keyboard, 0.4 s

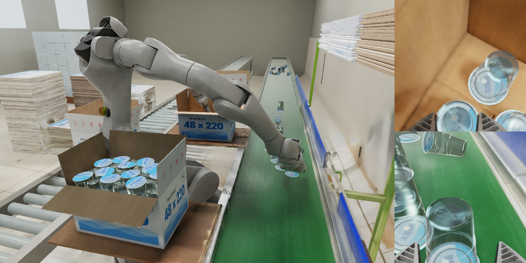R 461 609 1156, 36 58 73, 90 0 -45, 74. L 93 513 1648, 43 90 10, 27 -2 -96, 38. Camera 646, 0 34 94, 100 0 0

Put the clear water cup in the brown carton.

R> d3 f3 w5 x37 L> d1 f6 w1 z16
